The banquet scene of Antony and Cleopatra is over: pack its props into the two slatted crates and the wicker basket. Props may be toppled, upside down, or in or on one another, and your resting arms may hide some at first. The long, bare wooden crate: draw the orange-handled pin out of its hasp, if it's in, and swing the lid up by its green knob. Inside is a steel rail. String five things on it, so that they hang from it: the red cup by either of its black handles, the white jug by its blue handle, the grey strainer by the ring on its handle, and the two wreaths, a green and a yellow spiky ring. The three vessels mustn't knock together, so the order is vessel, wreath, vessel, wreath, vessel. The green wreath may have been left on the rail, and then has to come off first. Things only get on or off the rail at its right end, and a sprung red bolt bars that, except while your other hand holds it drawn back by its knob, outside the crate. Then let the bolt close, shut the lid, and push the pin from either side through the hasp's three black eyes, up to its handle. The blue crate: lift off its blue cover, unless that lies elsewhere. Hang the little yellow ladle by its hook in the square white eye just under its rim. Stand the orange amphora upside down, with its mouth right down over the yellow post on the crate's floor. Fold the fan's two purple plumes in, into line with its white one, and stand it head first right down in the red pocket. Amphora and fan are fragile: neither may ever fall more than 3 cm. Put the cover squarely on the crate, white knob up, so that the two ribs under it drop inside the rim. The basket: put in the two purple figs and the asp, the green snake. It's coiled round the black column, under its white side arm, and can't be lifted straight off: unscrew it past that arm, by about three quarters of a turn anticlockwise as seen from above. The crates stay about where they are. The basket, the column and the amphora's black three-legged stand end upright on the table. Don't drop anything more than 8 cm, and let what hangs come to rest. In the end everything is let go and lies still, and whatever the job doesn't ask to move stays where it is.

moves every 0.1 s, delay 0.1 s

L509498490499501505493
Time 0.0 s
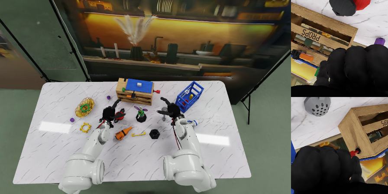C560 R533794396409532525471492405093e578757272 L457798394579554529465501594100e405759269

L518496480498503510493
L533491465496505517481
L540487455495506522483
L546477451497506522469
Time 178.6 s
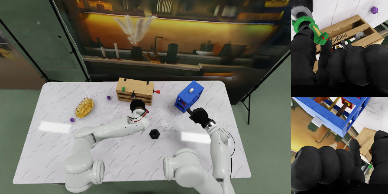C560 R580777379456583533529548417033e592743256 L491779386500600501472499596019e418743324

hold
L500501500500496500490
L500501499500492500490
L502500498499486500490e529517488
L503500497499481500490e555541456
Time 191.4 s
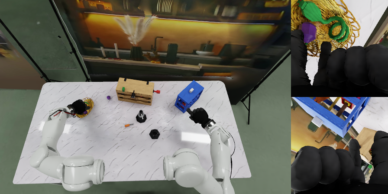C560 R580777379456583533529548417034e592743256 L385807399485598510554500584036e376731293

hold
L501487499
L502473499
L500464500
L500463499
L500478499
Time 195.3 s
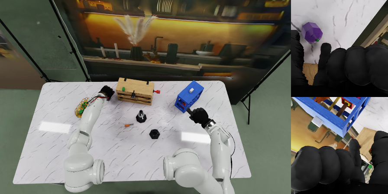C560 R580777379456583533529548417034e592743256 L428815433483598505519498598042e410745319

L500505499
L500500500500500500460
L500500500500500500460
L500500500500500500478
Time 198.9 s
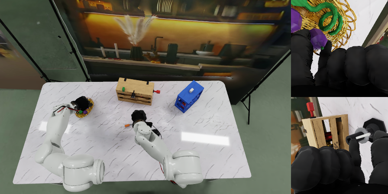C560 R494787372526595514533505406033e551765281 L390806405485598509554500584025e379734299

R440541497499500495500 L503487500500500499516
R441540497499500495500 L502474499
R449535498499500495500 L501465500
R456529498499500495500 L501465499
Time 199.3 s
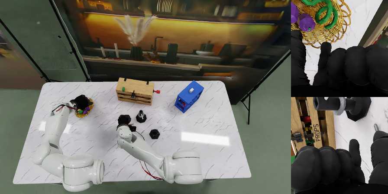C560 R469804371534593513532501405033e533764286 L391798405486599509553500585038e377732297

R476516499499500497500 L501479500
R491505500 L500492501
hold
hold
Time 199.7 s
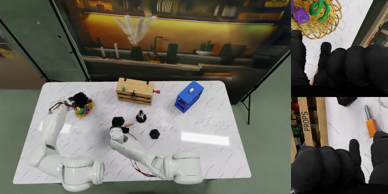C560 R464809371537592512532500405033e525762289 L391792405486598510554500584038e376730296

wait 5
R502511500
R505522501
R508525501
R508523501
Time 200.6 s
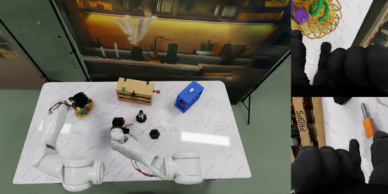C560 R464815371536593512532500405033e525762289 L391792405486598510554500584038e376730296

R504514501500500499486
R503509500500500499486
R502504500500500499494
R501502500e504500507
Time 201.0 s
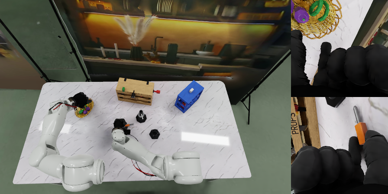C560 R465819371536592512532500405018e526762290 L391792405486598510554500584038e376730296

R501501500500500500484e504500507
R501499501501499499484
R501500500500499499491
R500500500500499500491
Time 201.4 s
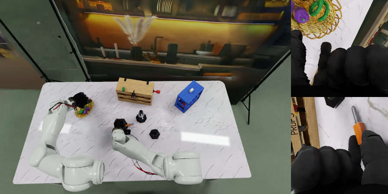C560 R465819372537592512532499405011e527762291 L391792405486598510554500584038e376730296

R500500500500500500491
R500491500
R500482500
R499477500
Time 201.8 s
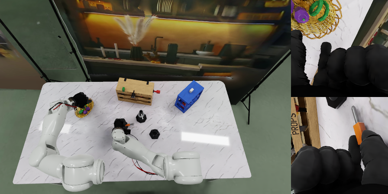C560 R465816372537592512532499405011e527762291 L391792405486598510554500584038e376730296

R500478499
R500488499
R499496500
hold
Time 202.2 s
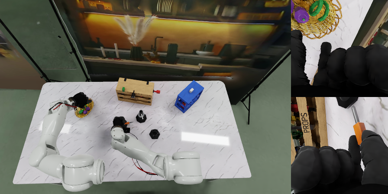C560 R465810372537592512532500405011e529763291 L391792405486598510554500584038e376730296

hold
R501495503504494501491 L513496502499497499500
R500490506509488502491 L526491505498495498500
R501484509514482502491 L547483510498493495500
R500481511516479503491 L557479513498490494500
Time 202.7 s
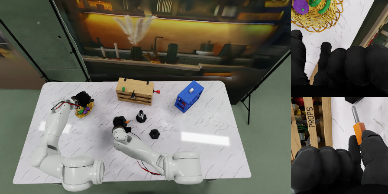C560 R465806374531591528546511412011e537763292 L400790407487599505546501589038e378734296

R504479513516477501491 L563475514499490494493
R506478514515476499491 L562472514500491494493e520516513
R510478515513476496491 L561469514501492494492e521513516
R513478516512476494491 L560468514502493495495
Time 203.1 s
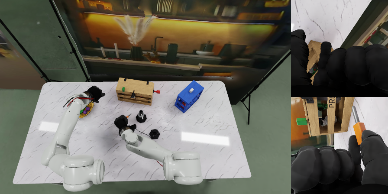C560 R466798379516583554573527437011e556761297 L423780413494600501532501595030e387741301

R516479516511476491491 L562468514503494494488
R518480516511476488491 L561467514503494494490
R519480516510476487491 L561468514502493494489
R521480517509477486491 L563469514502493494493
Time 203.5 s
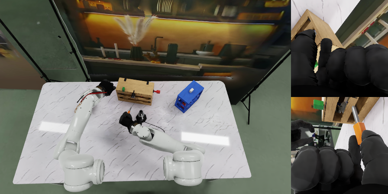C560 R471792384507573568591523466011e572754305 L443770418500600503523497597015e397745308

R522480518509478485491 L564484513498491493494
R522480517509478485491 L565498513494489491500
R522481517508478484491 L558518511489488491496
R522481518508478484491 L550530509487489491500
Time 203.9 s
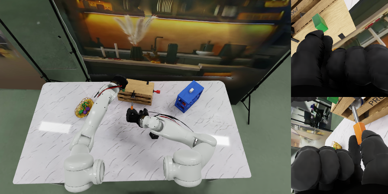C560 R479784390495564577600502505011e585740315 L470767424512599497505502600000e416747318

R522481519509478484491 L528532505492493495500
R523482519509478484491 L510528502497497498500
R522483518508479484491 L501520501
R522484519508479484491 L500515499
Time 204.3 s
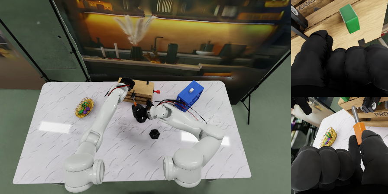C560 R487778396482558580590478536011e590727323 L477779425518598491499510600000e425748321

R521486519508479484491 L501506500
R522489520508480484491 L500504499
R519493519507479483491 L500504499
R518496518507479483491 L500504499
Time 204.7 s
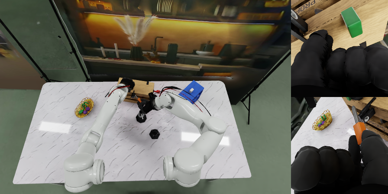C560 R495775402470555578567454559011e588717330 L477779426518598492499509600000e425748321

R517502518507480482491e484472524 L500504499
R516508518507481482491e481471524 L500504499
R516514517507481480491 L500504499
R515517518506481480491 L500504499
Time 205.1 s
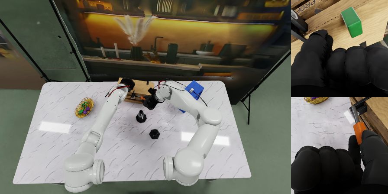C560 R502778408461556573533434568011e581710338 L477779426518598492499509600000e425748321

R499518513504488488491 L500504499
R486517510502496495491e473492515 L500504499
R488512503e483491510 L500504499
R499504502500499497491 L500504499
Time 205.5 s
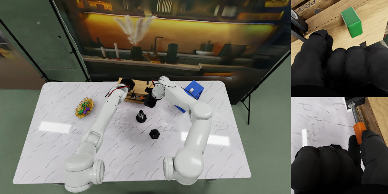C560 R499784412459558571518429568011e573707343 L477779426518598492499509600000e425748321

R502500502 L500504499
L500504499
L500504499
L500504499
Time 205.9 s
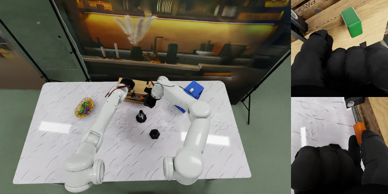C560 R499784412460558571517429568011e571706344 L477779426518598492499509600000e425748321

L500504499
L500504499
R499499499500500498491 L500504499
R499499499499500497491 L500504499
R497499499499500496491 L500504499
R497500500499500495491e489483507 L500504499
R498500500e492484505 L500504499
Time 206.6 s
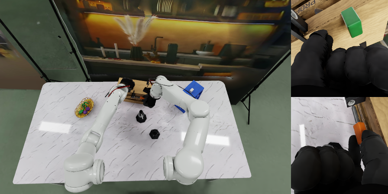C560 R498784411463562570514430570011e569704345 L477779426518598492499509600000e425748321

R502499502 L500504499
R499500502 L500504499
R494500502 L500504499
R492500502 L500504499
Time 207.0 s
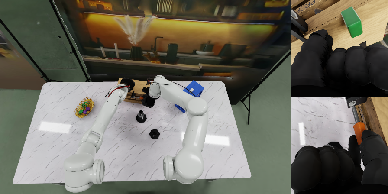C560 R497784412464562570512429569011e566701347 L477779426518598492499509600000e425748321

R492500501e490488504 L500504499
R495500501e492487504 L500504499
L500504499
L500504499
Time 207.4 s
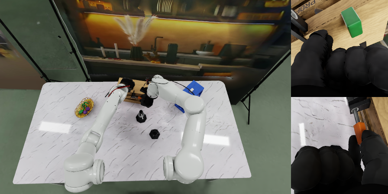C560 R495784412464562570512429569011e563698348 L477779426518598492499509600000e425748321

L500504499
L500504499
L500504499
L500504499
L500504499
R495500501 L500504499
R490500502 L500504499
R487500502 L500504499
